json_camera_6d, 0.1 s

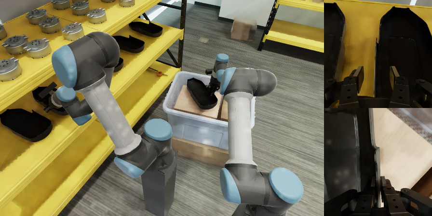R 352 -105 1591, -7 70 71, 94 -19 28, 6. L -594 -15 1214, -61 18 77, 48 -69 54, 38. Camera 952, 0 -69 -73
{"right": {"position": [0.352, -0.105, 1.591], "rotation": [-0.336, -0.684, 0.647, 0.939, -0.191, 0.285], "gripper": 0.006}, "left": {"position": [-0.594, -0.015, 1.214], "rotation": [-0.624, -0.705, -0.337, 0.482, -0.687, 0.543], "gripper": 0.038}}

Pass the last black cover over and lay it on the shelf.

{"right": {"position": [0.353, -0.154, 1.540], "rotation": [-0.336, -0.686, 0.646, 0.939, -0.192, 0.284], "gripper": 0.000}, "left": {"position": [-0.553, -0.030, 1.166], "rotation": [-0.461, -0.736, -0.497, 0.497, -0.677, 0.542], "gripper": 0.038}}
